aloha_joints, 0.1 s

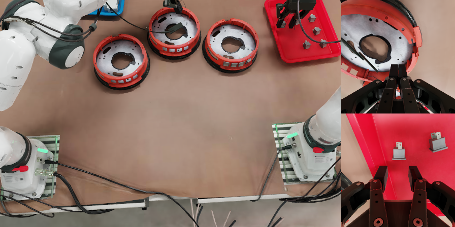R joints 23 20 -24 -128 13 137 -5, 502 -532 46, -14 3 -99, -9 -100 -1, 38. L joints -46 58 10 -56 -37 118 -95, 566 -75 106, -14 -37 -92, 94 -34 -1, 0. Camera -249 8 1085, 34 -2 -94, -7 -100 0
[-0.794, 1.017, 0.179, -0.974, -0.638, 2.065, -1.662, 0.00, 0.394, 0.350, -0.418, -2.227, 0.221, 2.390, -0.084, 0.46]

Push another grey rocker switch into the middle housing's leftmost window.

[-0.796, 1.018, 0.180, -0.973, -0.637, 2.067, -1.663, 0.00, 0.384, 0.404, -0.406, -2.204, 0.244, 2.431, -0.099, 0.46]
